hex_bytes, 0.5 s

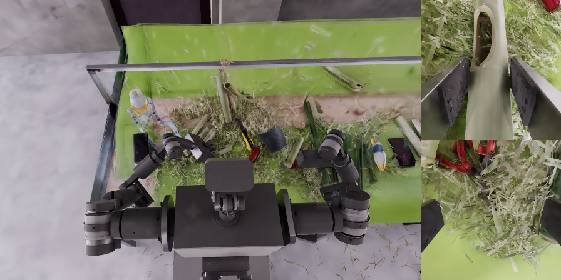R 446 1129 462, -1 100 -2, 100 1 3, 86. L 7 1164 571, 64 75 15, 48 -24 -85, 34. Camera 1203, -1 88 48, 100 1 0

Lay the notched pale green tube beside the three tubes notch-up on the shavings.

8008008008008008000008AA93A881B818D08B3AB9
